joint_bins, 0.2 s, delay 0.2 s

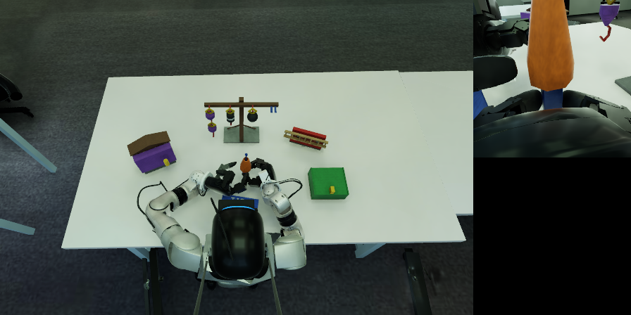R joints -21 -15 14 -37 28 82 -33, 312 -28 77, 30 93 -22, 95 -32 -4, 18, tips -28 74 127, -28 99 122, -56 44 53. L joints -53 45 -81 11 94 42 75, 297 -11 126, 71 -71 0, -70 -71 -4, 49, tips 27 54 123, 31 114 125, 53 41 49. Camera -126 -10 995, 48 1 -88, 0 -100 -2

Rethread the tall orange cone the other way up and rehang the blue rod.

128 128 128 128 128 128 128 1 128 128 128 128 128 128 128 128 128 122 134 114 122 123 138 126 146 128 128 128 128 128 128 128 128 128
